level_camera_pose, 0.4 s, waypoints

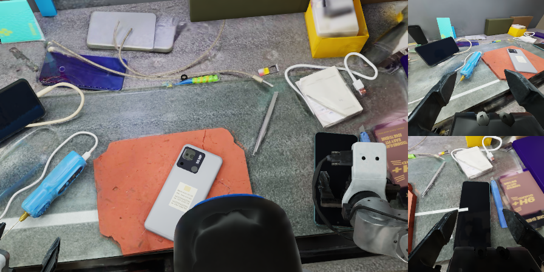R 239 833 321, 4 70 71, 100 0 -5, 81. L -259 785 206, 27 27 93, 96 -1 -28, 82. Camera 882, 0 90 43, 100 0 0
R560708330504570571600500495081 L435696302527527593596499472082

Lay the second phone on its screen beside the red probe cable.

R557710329506570571600501490082
